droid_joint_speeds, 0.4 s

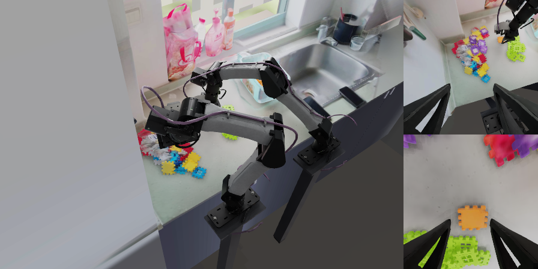R joints 27 146 125 -64 -5 -42, 446 20 26, 3 12 -99, 94 -34 -1, 67. L joints 47 68 79 -82 33 59, 219 328 297, 58 -18 -79, -30 -95 0, 72. Camera -376 655 1093, 52 -38 -76, -58 -81 1

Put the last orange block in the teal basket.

[0.00, 0.00, -0.07, 0.07, 0.00, 0.00, 0.25, 0.00, 0.00, 0.00, 0.00, 0.00, 0.00, 0.20]
